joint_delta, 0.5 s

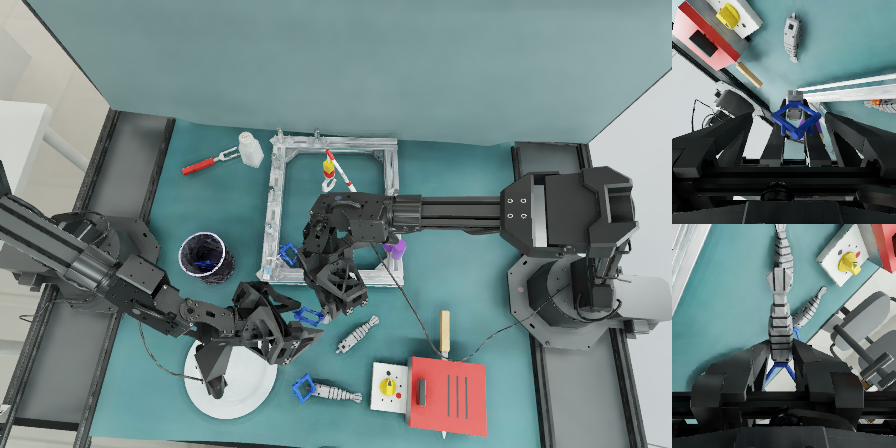R joints -5 28 -9 31 80 126, -74 -9 118, -53 -9 -84, -63 -62 47, 20. L joints -23 -1 33 58 29 59, -102 37 154, 12 -70 -70, 64 60 -49, 71. Camera -175 -21 802, 36 2 -93, 7 -100 1

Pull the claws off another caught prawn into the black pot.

R498497497502501502486 L517540492537479466501
